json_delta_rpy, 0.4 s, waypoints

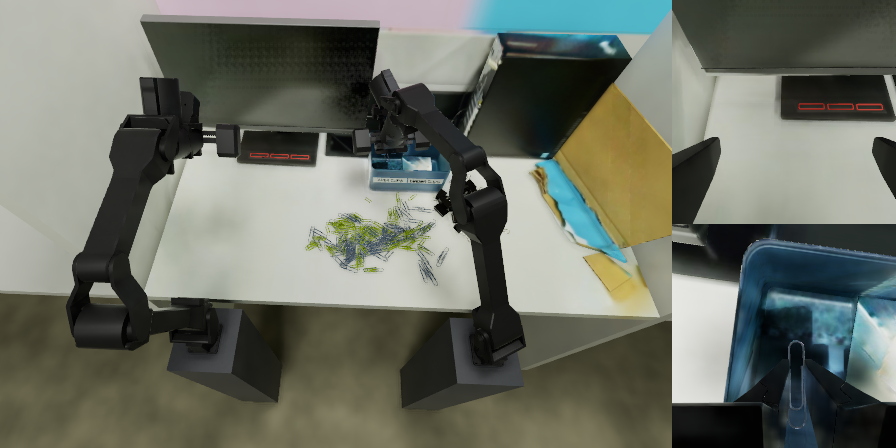R 472 -92 106, 33 4 -94, 14 -99 0, 6. L 353 313 262, 74 2 -67, 1 -100 -2, 86. Camera -181 14 830, 51 2 -86, 4 -100 0

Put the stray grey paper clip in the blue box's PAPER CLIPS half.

{"right": {"position": {"x": 17.0, "y": -16.6, "z": -61.6}, "rotation": {"roll": -1.0, "pitch": 4.1, "yaw": 0.5}, "grip": 0.00}, "left": {"position": {"x": 0.0, "y": -0.2, "z": 0.0}, "rotation": {"roll": 0.0, "pitch": -0.1, "yaw": -0.1}}}
